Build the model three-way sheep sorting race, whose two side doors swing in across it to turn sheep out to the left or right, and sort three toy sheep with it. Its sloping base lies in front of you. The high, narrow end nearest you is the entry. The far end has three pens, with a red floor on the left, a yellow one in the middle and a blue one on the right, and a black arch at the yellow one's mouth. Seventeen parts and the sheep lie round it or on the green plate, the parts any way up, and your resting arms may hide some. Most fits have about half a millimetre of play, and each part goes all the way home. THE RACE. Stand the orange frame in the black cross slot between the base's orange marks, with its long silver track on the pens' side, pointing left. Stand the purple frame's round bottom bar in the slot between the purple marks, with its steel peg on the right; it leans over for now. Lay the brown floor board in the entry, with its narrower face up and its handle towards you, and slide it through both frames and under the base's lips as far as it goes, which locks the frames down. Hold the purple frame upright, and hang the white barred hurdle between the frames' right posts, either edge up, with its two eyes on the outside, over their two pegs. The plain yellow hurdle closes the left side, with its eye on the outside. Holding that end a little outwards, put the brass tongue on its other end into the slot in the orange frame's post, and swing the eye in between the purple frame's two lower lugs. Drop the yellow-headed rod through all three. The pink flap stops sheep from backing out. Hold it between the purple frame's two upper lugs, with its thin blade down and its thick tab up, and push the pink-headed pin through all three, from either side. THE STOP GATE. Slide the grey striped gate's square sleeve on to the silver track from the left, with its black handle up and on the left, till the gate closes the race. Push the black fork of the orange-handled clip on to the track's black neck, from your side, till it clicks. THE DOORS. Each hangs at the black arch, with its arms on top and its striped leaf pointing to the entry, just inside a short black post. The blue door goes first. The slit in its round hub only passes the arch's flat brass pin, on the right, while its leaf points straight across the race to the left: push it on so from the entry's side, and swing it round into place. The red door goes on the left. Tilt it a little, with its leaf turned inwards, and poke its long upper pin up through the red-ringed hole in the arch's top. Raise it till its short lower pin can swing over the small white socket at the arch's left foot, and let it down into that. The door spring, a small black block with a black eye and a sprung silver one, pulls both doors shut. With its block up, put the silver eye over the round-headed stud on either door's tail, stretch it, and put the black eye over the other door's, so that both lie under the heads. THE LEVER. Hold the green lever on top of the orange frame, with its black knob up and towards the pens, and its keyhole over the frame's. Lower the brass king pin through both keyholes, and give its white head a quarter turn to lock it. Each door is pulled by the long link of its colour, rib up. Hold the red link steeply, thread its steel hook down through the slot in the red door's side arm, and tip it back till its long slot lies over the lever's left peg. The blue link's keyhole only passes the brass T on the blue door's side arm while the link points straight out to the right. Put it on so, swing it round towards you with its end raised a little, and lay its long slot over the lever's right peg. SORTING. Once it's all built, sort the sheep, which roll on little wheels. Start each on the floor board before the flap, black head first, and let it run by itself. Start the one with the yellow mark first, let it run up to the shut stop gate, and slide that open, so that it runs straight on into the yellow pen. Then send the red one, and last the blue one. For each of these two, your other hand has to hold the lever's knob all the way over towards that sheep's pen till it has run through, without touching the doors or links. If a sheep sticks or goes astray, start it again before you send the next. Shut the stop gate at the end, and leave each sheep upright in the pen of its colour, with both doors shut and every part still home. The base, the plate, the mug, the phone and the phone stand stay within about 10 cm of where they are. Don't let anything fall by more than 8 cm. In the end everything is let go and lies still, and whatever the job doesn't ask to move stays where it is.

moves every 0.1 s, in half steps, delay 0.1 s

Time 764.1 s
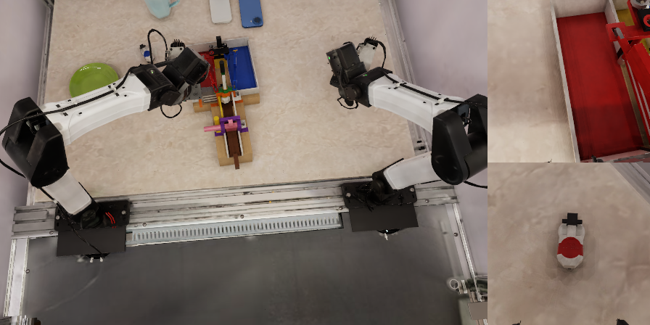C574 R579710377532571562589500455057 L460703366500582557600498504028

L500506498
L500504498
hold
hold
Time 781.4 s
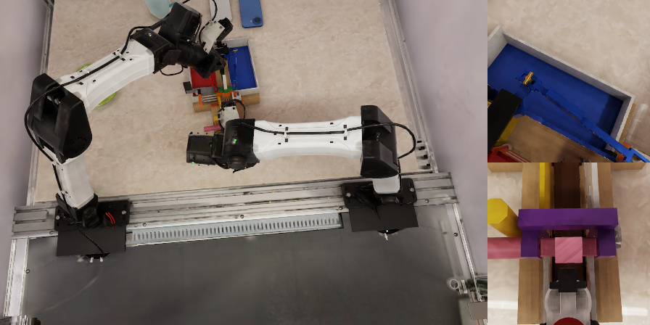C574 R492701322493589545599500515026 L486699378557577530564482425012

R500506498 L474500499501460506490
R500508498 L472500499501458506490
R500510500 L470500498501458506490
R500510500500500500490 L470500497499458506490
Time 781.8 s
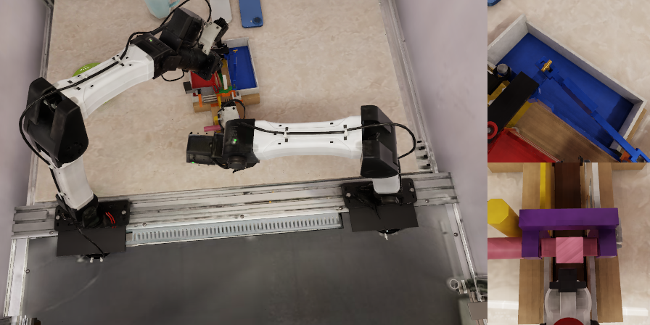C574 R492701322493589545599500515026 L484699378549578538575484436012

R502514500 L470502497499458506490
R502516498 L470500495499458506490
R504520499502500500490 L469502492499458508490
R506526499 L469502490499458508490
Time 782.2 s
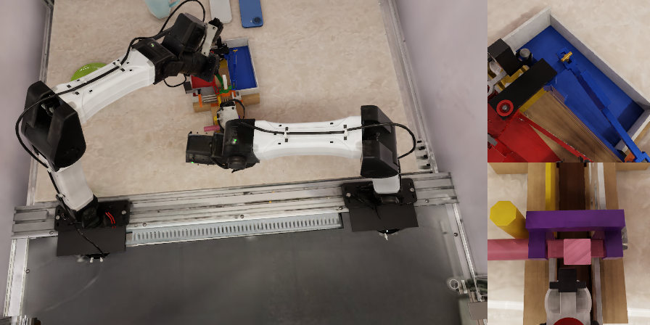C574 R491701322491589545599502515026 L481699377540580545585486450012

R509528504 L474500489499462506490
R510522510505500497490 L478498486499464504490
R508518512507500497490 L482500489499474504490
R510518514507500497490 L484500489500480502490
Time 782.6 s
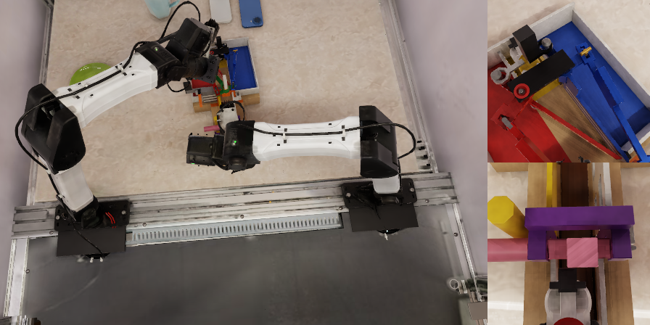C574 R490703322491589545599503515026 L480698376532581550591488460012

R511518518509500496490 L483500491498484502490
R512518523509502496490 L483500491498486502490
R512516521511502496490 L483502491498486502490
R513516517513502494490 L483502491498488502490
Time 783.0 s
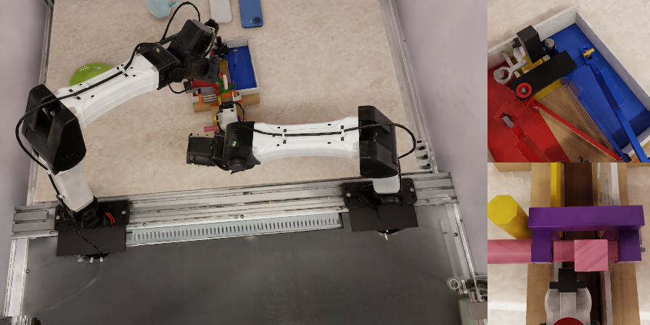C574 R490704322490588546599504515026 L480698376531580551592489462012

R516516513513502494490 L483502491498488502490
R515516509515500495490 L485502491496492501490
R515516509515500495490 L485502491496494501490
R515514509515502495490 L485502491495498503490
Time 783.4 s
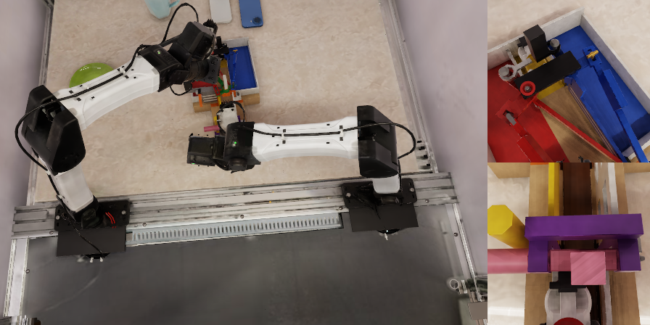C574 R490705324490587549599503514026 L480698376529579553594488467012

R511512504515502497490 L487502492
R510512502515502497490 L489500492
R512514502516502499490 L491500494
R509516504518502499490 L491500494
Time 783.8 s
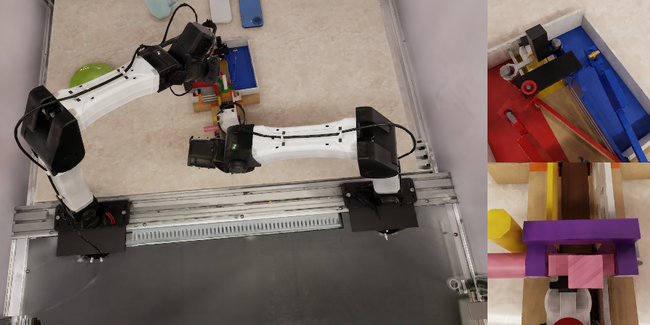C574 R490705324490585552599502515026 L479698376529579554594488467012

R512520500518502499490 L491500494
R511520494516502499490 L493500495
R509516494514502499490 L497500495
R511512498512502500490
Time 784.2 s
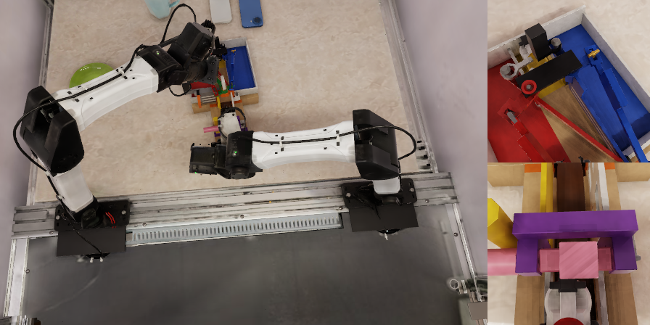C574 R491707324490582556599501516026 L478698376527580553594489468012

R509510504510504500490
R509510504510504500490
R509508504510504500490 L504502499
R509508504510502500490 L504500499
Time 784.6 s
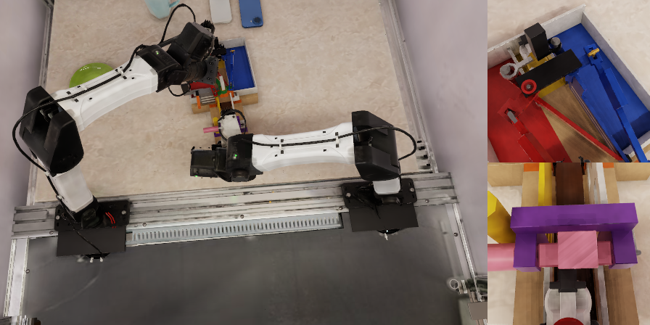C574 R491708323490582557599501516026 L478698376527580553594489468012

R509506504509502498490 L504502499
R508502503
R506500503
R506502501
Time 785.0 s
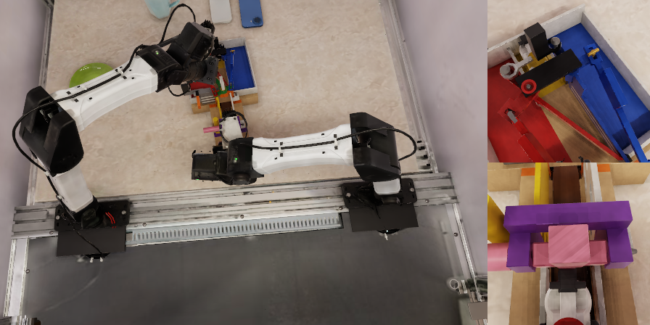C574 R491708324490579560599501515026 L478698376527580553594489468012

R504502499
R504502499
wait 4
R500500500498500500490 L502500500
R496500499500502502490 L500500498
hold
hold
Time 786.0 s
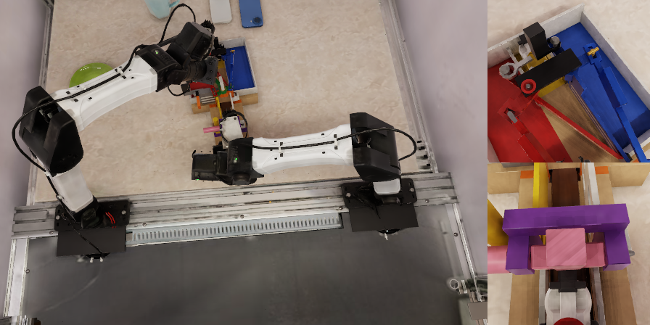C574 R491708324490579561599501514026 L478698376527581553594489468012

R496500499500500500514
R496500499500500500508
R498500500500500500506
hold
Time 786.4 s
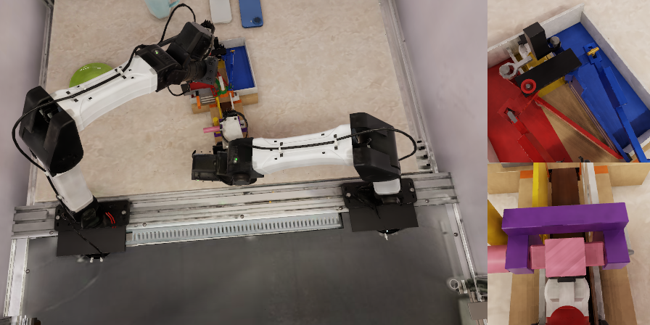C574 R491708324490579561599501514033 L478698376527581553594489468012

hold
hold
hold
hold
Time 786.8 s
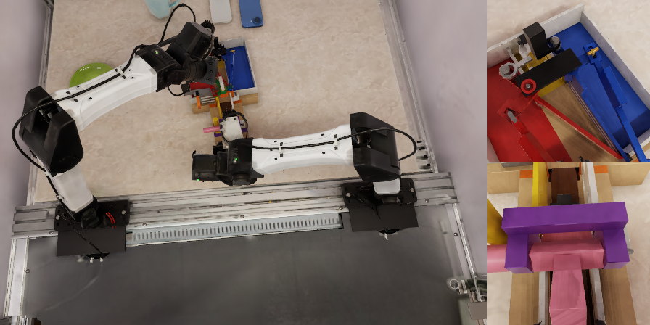C574 R491708324490579561599501514033 L478698375527581553594489467012

hold
hold
hold
hold
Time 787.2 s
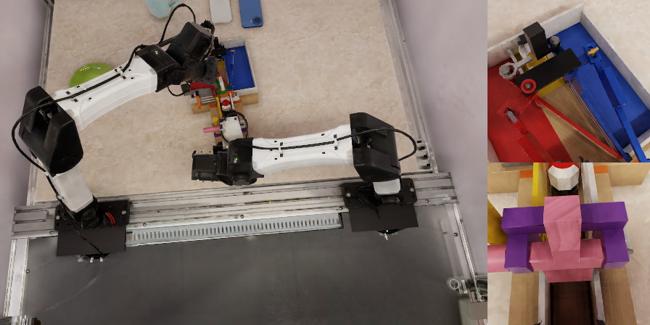C574 R491708324490579561599501514033 L478698375527580553594489467012

hold
R502488490
R505480483500502498500
R508474477
